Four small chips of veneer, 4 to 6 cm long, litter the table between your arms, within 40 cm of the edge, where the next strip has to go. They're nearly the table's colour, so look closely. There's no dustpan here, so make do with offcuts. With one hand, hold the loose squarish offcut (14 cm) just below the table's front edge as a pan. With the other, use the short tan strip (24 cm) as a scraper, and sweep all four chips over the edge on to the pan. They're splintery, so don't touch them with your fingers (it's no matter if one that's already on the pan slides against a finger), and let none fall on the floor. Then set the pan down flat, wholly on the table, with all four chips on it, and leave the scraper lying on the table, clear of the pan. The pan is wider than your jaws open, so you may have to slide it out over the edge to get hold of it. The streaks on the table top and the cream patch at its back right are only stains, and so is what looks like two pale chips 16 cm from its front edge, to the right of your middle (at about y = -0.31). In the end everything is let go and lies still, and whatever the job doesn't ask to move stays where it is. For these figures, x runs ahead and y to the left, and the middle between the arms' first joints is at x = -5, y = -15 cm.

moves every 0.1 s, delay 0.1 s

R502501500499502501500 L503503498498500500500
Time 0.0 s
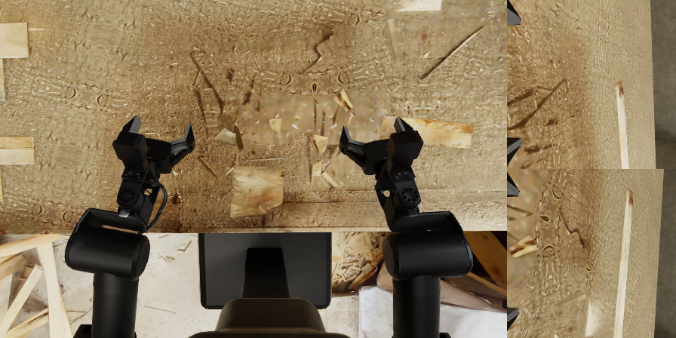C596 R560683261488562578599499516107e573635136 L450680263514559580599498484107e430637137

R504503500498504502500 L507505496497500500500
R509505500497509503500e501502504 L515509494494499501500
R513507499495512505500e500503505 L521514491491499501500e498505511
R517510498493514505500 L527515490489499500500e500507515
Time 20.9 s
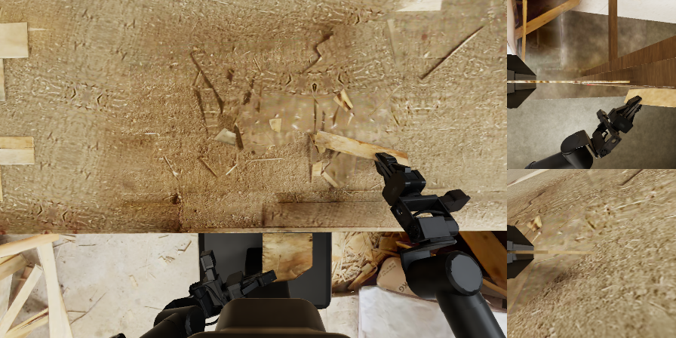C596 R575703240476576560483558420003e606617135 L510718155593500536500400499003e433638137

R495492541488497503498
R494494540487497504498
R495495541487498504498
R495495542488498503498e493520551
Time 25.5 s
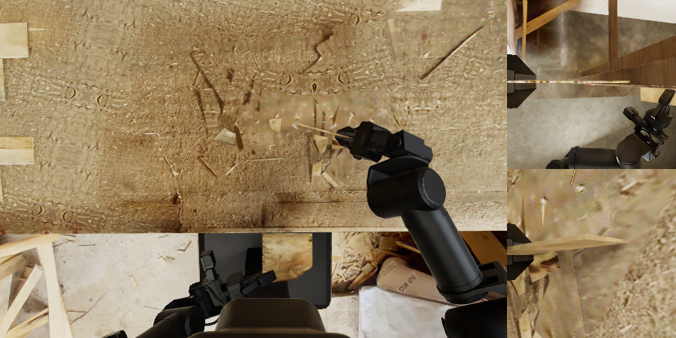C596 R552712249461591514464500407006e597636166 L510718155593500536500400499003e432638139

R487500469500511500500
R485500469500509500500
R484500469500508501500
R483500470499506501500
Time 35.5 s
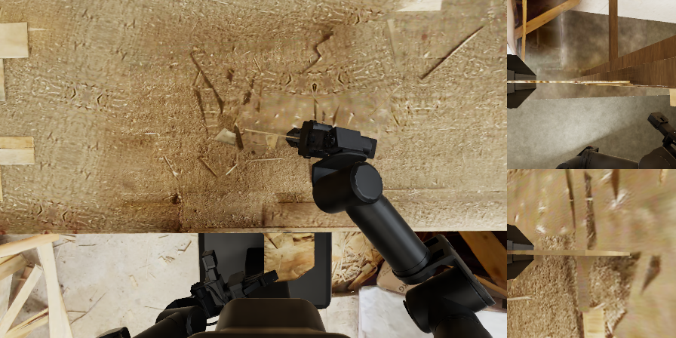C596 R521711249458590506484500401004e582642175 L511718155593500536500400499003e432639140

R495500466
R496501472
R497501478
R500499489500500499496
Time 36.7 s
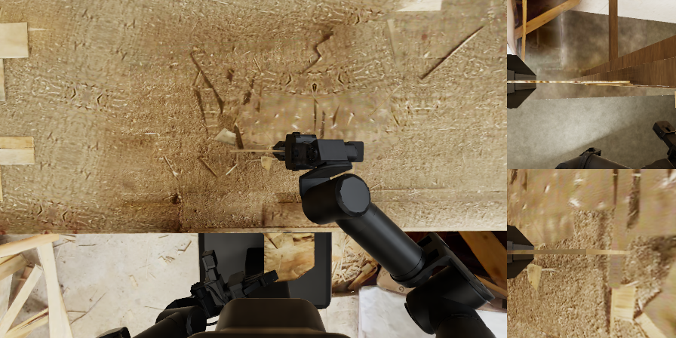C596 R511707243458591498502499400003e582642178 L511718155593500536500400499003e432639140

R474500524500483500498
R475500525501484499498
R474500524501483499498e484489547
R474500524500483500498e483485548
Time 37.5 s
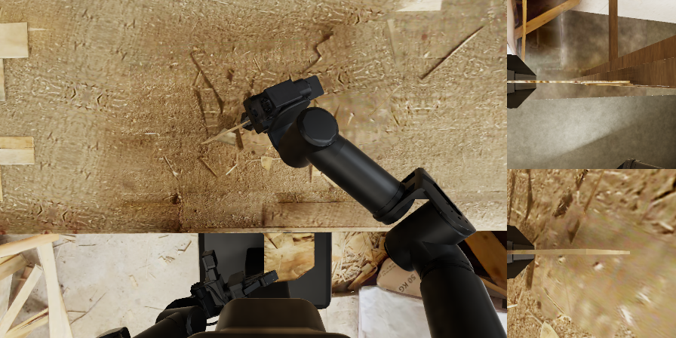C596 R492707259462590481544500410003e569636209 L511718155593500536500400499003e432639140

R489500510500493500498e492485525
R494500510501493499498
R495500508501495499498
R496500505
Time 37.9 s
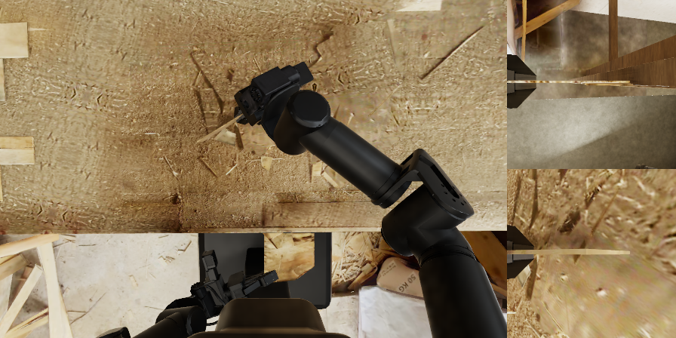C596 R488707263464590478552500414003e565631216 L511718155593500536500400499003e432639140

R497501504500498499498
R496501504500497499498e496490513
R494500504500496500498e495488515
R497500507501496499498
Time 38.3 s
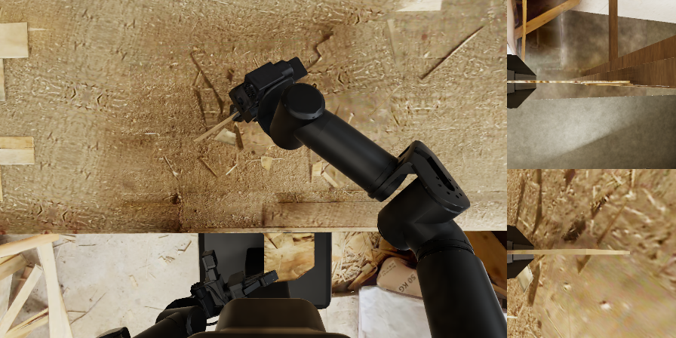C596 R486707264464590476555499416003e562629220 L511718155593500536500400499003e432639140

R499500504
hold
hold
hold
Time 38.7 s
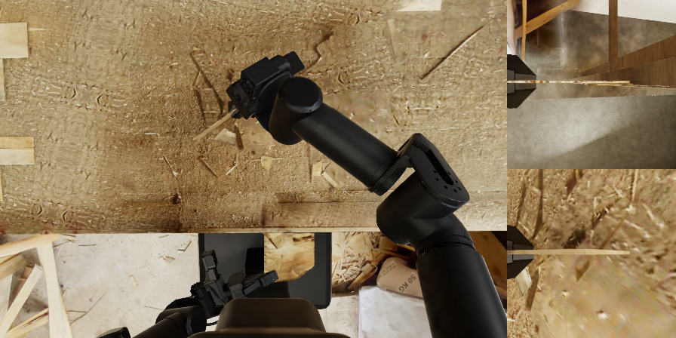C596 R485707266466591476557500418003e561627222 L511718155593500536500400499003e432639140

hold
R500503499
R499506498
R499508498500500500514
R499510498
R501508497
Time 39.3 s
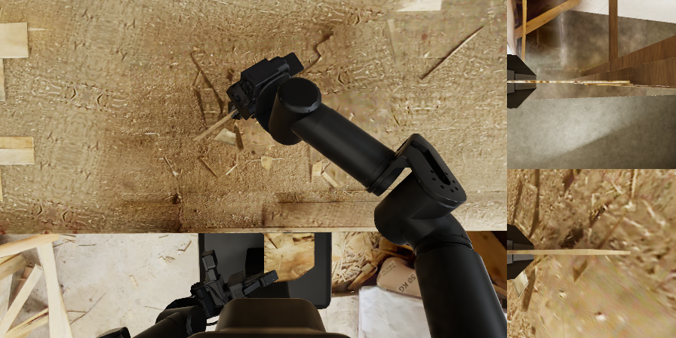C596 R485709265466591476557500418008e560627222 L511718155593500536500400499003e432639140

R502505496500500500494
R507503489500500500492
R513502482500500500495
R517502475499499500500
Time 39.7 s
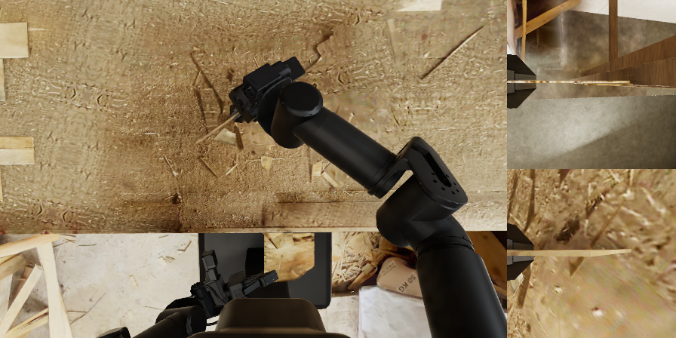C596 R487711263466591476557500418005e563629220 L511718155593500536500400499003e432639140

R518501473499498500500
R518501473500498500500
R518501473500498500500
R519501473500497500500
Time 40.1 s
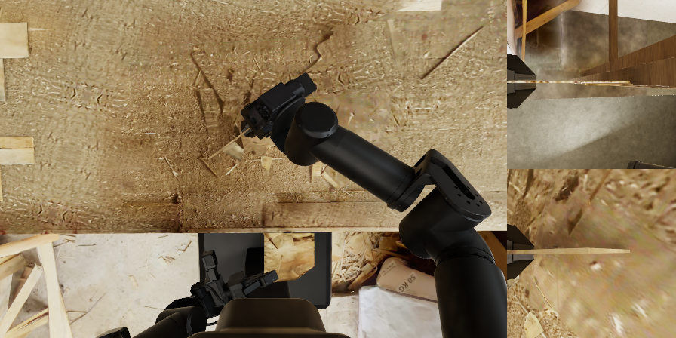C596 R494711253466591475559499419004e573631214 L511718155593500536500400499003e432639140

R519501473
R519501474
R519501473500498500500
R519501474
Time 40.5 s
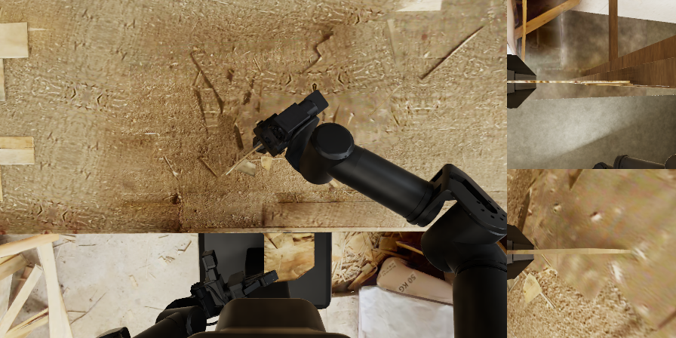C596 R501711243467591474561499421004e584632208 L511718155593500536500400499003e432639140

R519500474
R519500474499501500500
R519501474
R519501474500503500500
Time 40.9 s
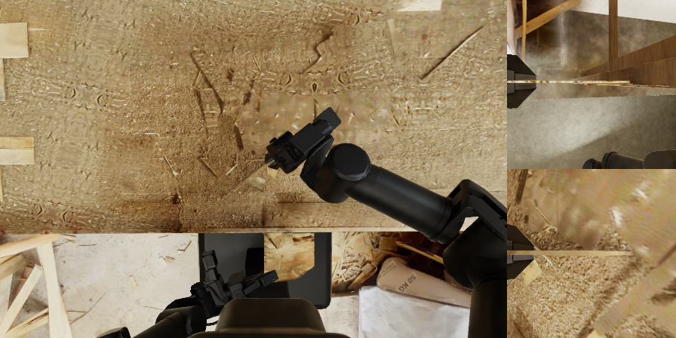C596 R509711233467591474561499421004e593632202 L511718155593500536500400499003e432639140

R519500475500504500500
R518499474500504501500
R516499477500505501500
R511500483500504500500
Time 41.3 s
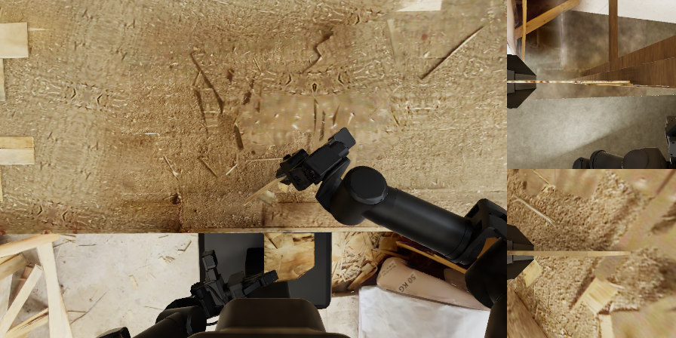C596 R516711223466591476557500418004e601630194 L511718155593500536500400499003e432639140

R508500486500503500500
R507499488500504500500
R507500488500504500500
R505500490
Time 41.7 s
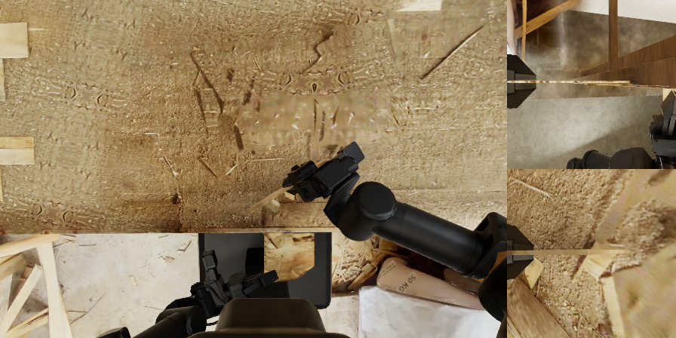C596 R519712218464591477552499415004e605628189 L511718155593500536500400499003e432639140

R505500492500502500500
R503500496
R503499496500502500500
R503499495500503500500
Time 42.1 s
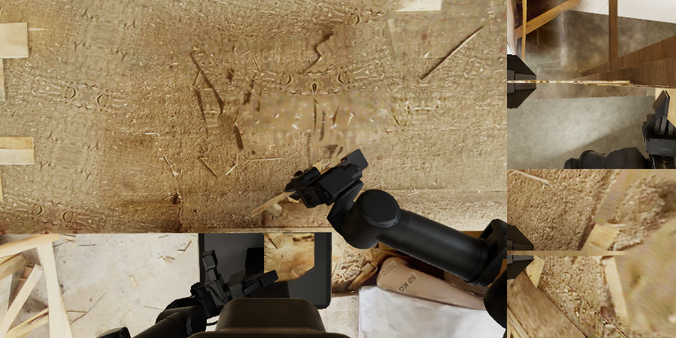C596 R521712215464591478550499413004e607628187 L511718155593500536500400499003e432639140

R504500493
R503500494500502500500
R502499497
hold
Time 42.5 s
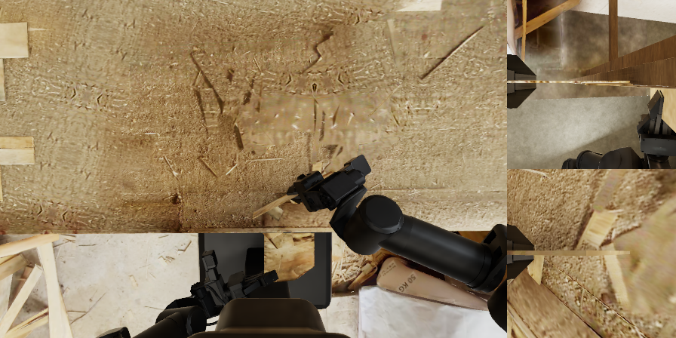C596 R522712213464591479548499412004e608627185 L511718155593500536500400499003e432639140

hold
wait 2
R501500497500503500500 L497500500
R503500493500506500500 L495500500
R506500485500510500500 L494500500
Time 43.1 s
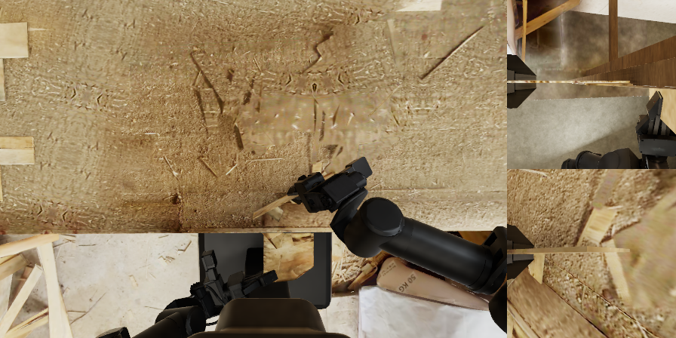C596 R523711213463591481545499410004e609627183 L511718155593500536500400499003e431638140

R508500479500512500500 L495499500
R509500473499512501500 L498499500
R508500473499512501500
R507500473499512500500
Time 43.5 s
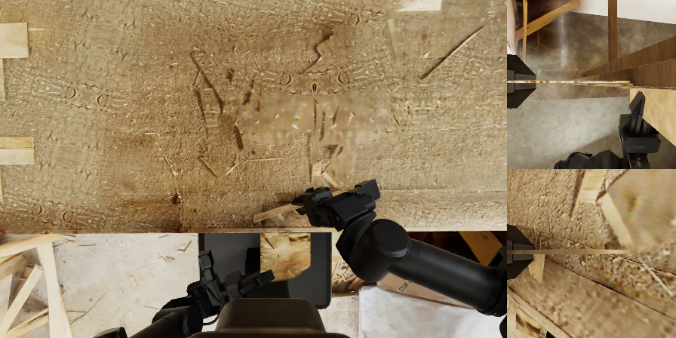C596 R526712205460591488529501404004e613624175 L509718155593500536501400499003e430638140

R505500473498512500500
R504500473498513500500
R503500474499514500500e500496467
R501499474499511500500e499496471
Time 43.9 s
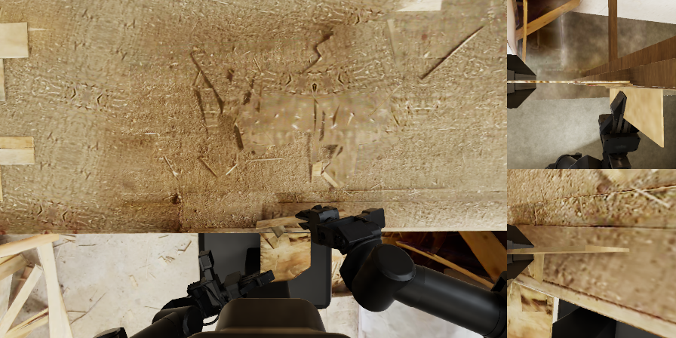C596 R528712196458591496511500401004e614622166 L509718155593500536500400499003e430638140

R500500476499508501500
R499500486499503501500
R500500488499500500496
R500499489
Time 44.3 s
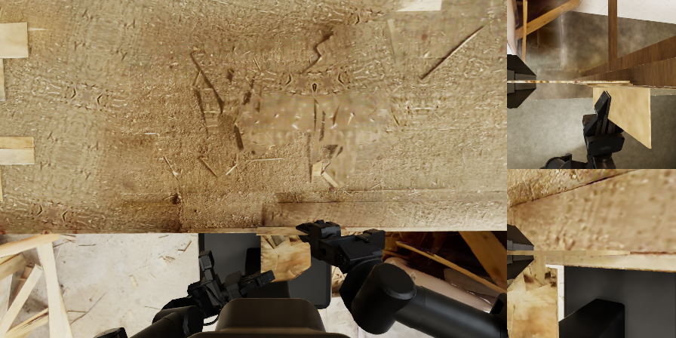C596 R528712189458591499501500400003e614621158 L509718155593500536500400499003e431638140

R500500489
R500500491
R500500492
R500500491
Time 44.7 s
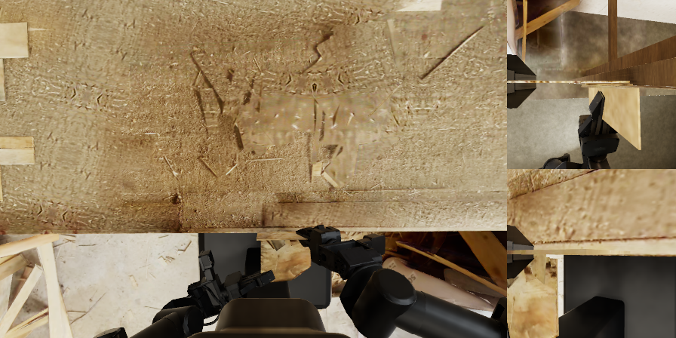C596 R528712186458591499502500400003e615620157 L509718155593500536500400499003e431638140

R499500492
R499499492
R499499492
R499500495
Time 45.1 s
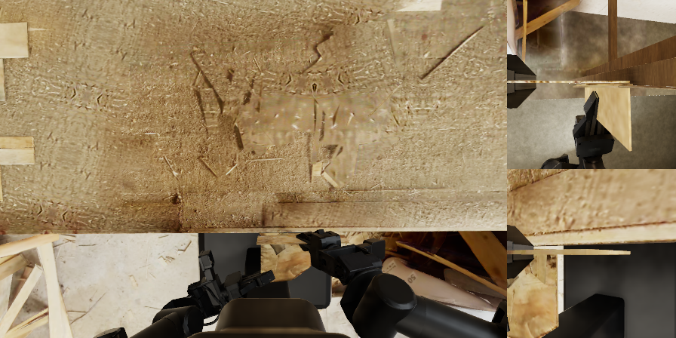C596 R528712183458591499502500400003e615619156 L509718155593500536500400499003e431638140

R499500497
hold
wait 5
R495500500
R491500501
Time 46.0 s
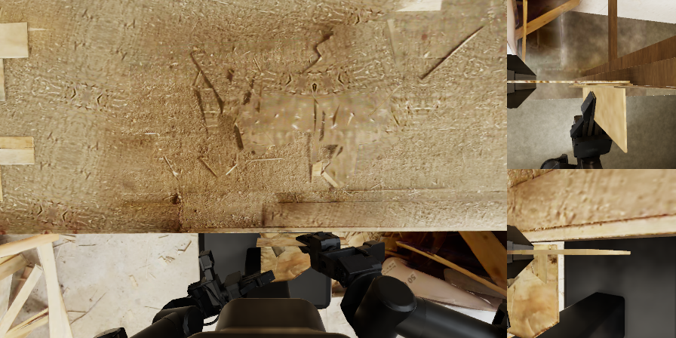C596 R528712182458591499502500400003e615619155 L509718155593500536500400499003e431638140

R486500502500501500509
R486501502
R490500499499500500514
R496501498
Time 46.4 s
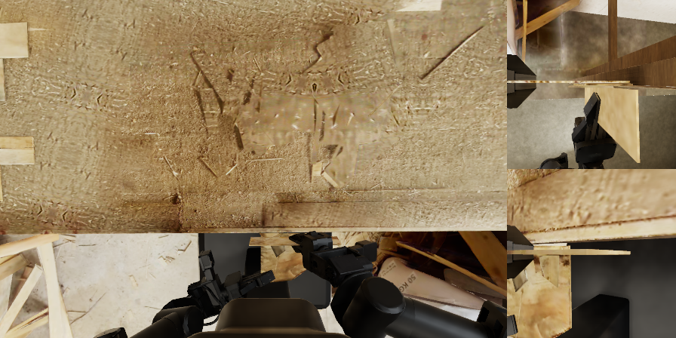C596 R523711182458591499501500400004e612623155 L509718155593500536500400499003e431638140

R500501492
R501501486500500500493
R501501480500500500491
R501500479500500500494
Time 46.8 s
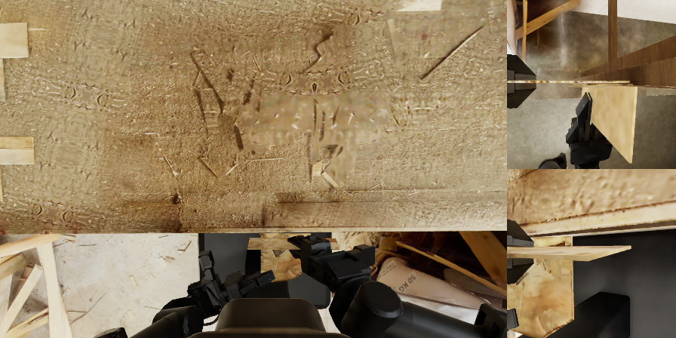C596 R523712179458591499501500400009e611622154 L509718155593500536500400499003e431638140

R500500483
R500499488
R500496495500500500496
R500493498
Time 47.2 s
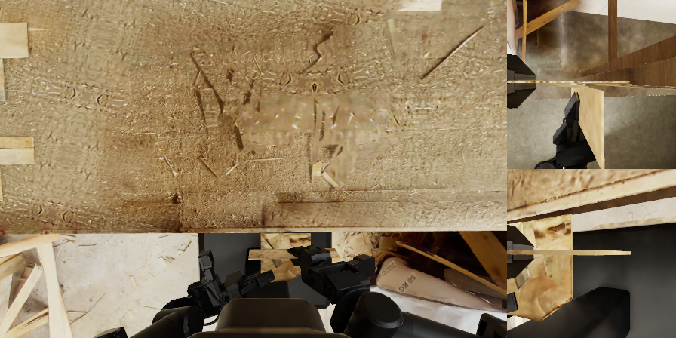C596 R523712173458591499501500400003e612621151 L509718155593500536500400499003e431638140

R502485503
R505478504501500500500
R514479509505500500500e515482497
R522484512507500501498e520474498
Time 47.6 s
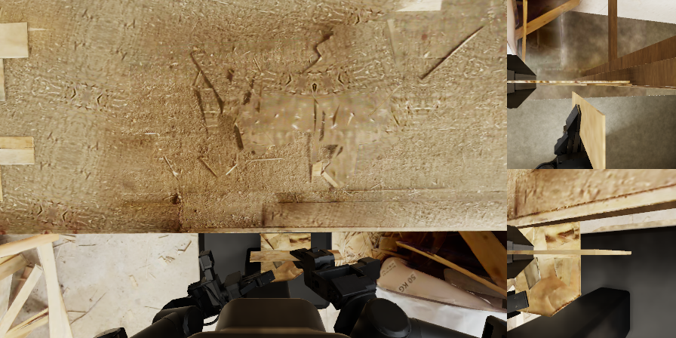C596 R524705175458591501501502400003e615618151 L509718155593500536500400499003e431638140

R529489515509500500498
R531490516510500500498 L499499500
R531490515510500500498 L498493499
R532491516509500499498 L496488497
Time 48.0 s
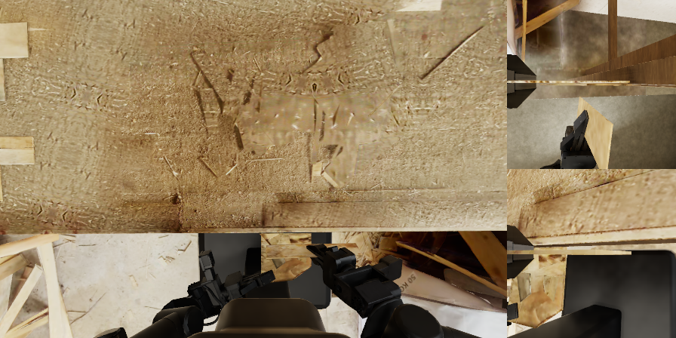C596 R535700181457589514501516401003e624606153 L509717155593500536500400499003e429638139

R531492516509500500498 L495481499499501501498
R530492517510499500498 L494476503499501503498
R530498518511499499498 L494474508498501504498
R529504520511500499498 L495474512498500505498
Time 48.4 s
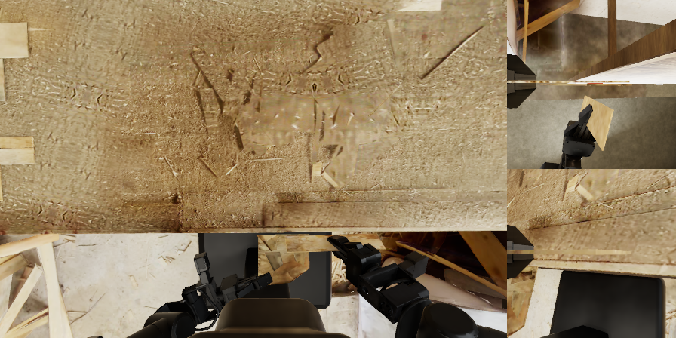C596 R548697189457585529501532405003e631593161 L507709157593505536505400502003e417632138

R528509521510500499498 L495479518498500504498
R528511523511499499498 L495483522498500504498
R528512524511500499498 L495492528499500503498
R528513525511500499498 L496496531500500502498
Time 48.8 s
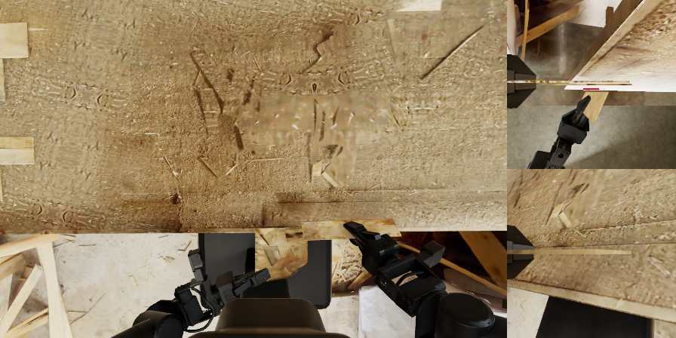C596 R557700196457581540501545411003e633588165 L505704164593512535511401505003e407627139

R527512526512500500498 L496500534500500503498
R528512526512500500498 L496500535500500503498
R527512525512500499498e497507490 L496500535500500503498
R527511526512500499498e496510488 L496501535500500503498
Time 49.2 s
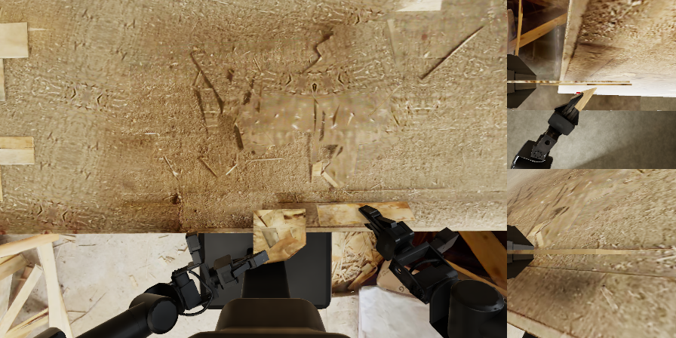C596 R567704206456573553501559419003e633589165 L504704176592516535515401506003e404627144

R527512524511501500498 L496500535499500503498
R528512524511501499498 L496500535
R525511523510501499498 L496500534500500502498e499503509
R522511521509501500498 L496502533500500503498e500503508
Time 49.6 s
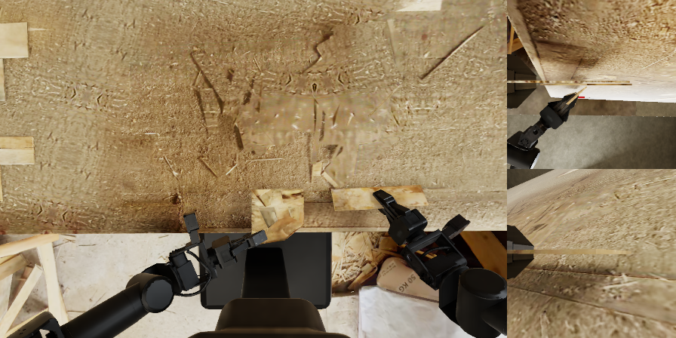C596 R577708215456563564501571430003e631594161 L503704189592520535518402508003e402627149

R514511515506501500498 L497503529
R508511508503501499498 L498506524
R502508501501500500514 L498509516
R501505498500500500510 L498510511
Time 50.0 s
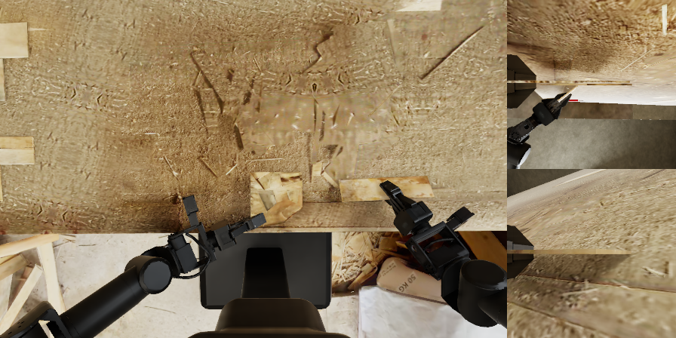C596 R582712219457559568501576435003e629599159 L502706199591521535520402508003e403629152

R503502491500500500513 L497508505499500502514
R503500486500500500506 L496506501499500503508
R505501480500500499507 L492504498498500506511
R505501478 L488505496497500509505
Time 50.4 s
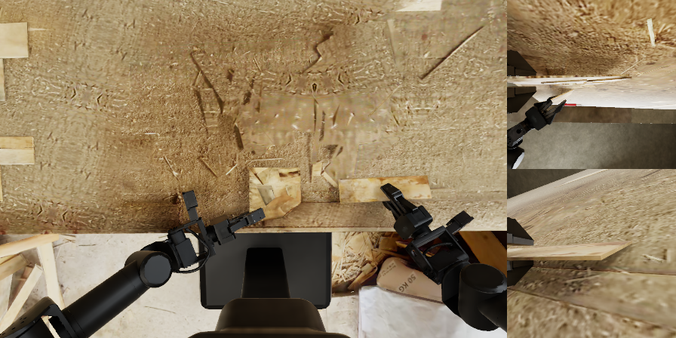C596 R582712216456558569501577436017e628599158 L501709201591525535523403509011e403630153

R505501475 L484503494497500508500
R506501473 L482502493498500506500
R507494475498500500508 L480502492499500504500
R508487478499500500507 L479502492499500503500
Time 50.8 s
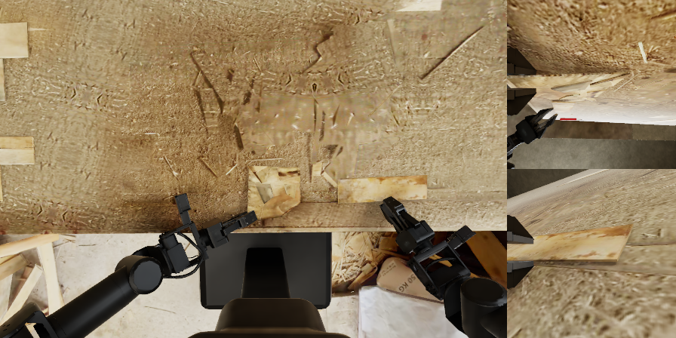C596 R584712206456558569501577436021e629596157 L495710199588535533532406512015e398625152

R507478482500500500528 L479494492499500502508
R506476484499500499524 L482488494500500501508
R504483490499500499516 L488490496500500501506
R501490493499500500514 L491489496500500500528
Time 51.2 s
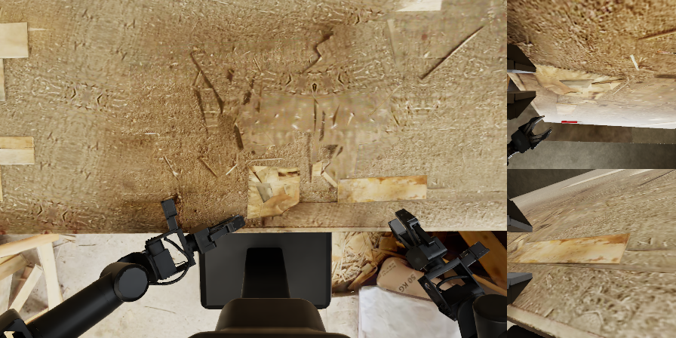C596 R587704200457559569501576435048e633588161 L488707196587537533535407513021e393620152

R501493496500500500511 L492487497500500500527
R502494497500500500508 L492488497500500500518
R502496498 L494490498
R501497498 L495492498
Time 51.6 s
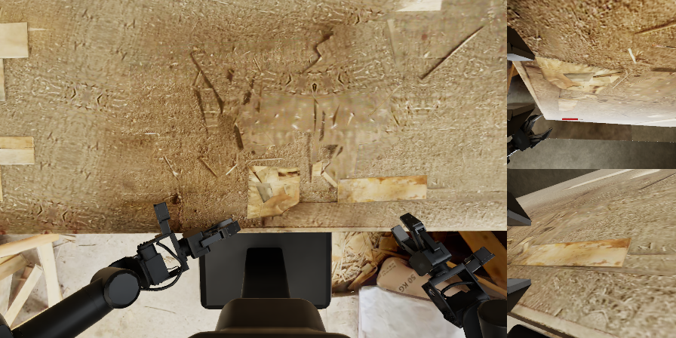C596 R588701198457559568501576435060e634585164 L485703195587537533534407513048e389616152

R500498499 L496494499
L496495499500500501512
L496495500500500501512
L496494499500500500508
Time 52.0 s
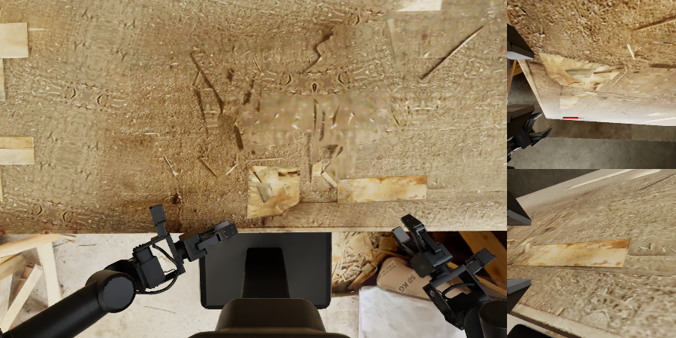C596 R588700198457559568501576435060e634584165 L484700194587537533534407513054e387613152

L496494499e497494496
L497496499
hold
hold
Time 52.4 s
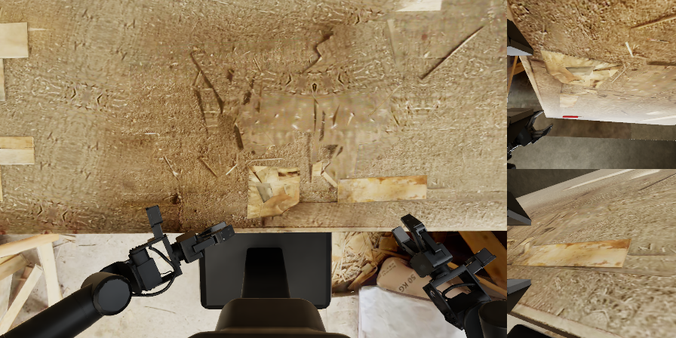C596 R588700198457559568501576435060e634584165 L482698194587537533534407513059e386611152

hold
hold
hold
hold
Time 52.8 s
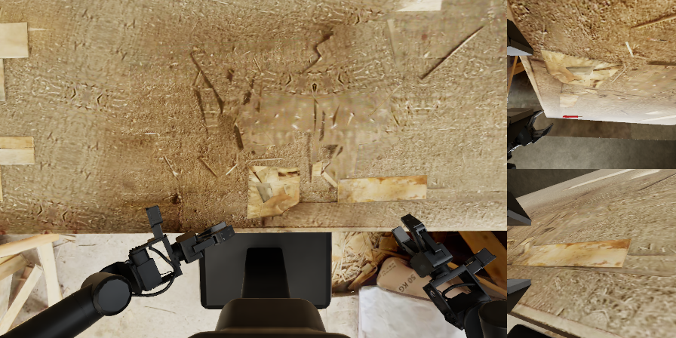C596 R588700198457559568501576435060e634584165 L482698194587537533534407513059e386611152

hold
hold
hold
hold
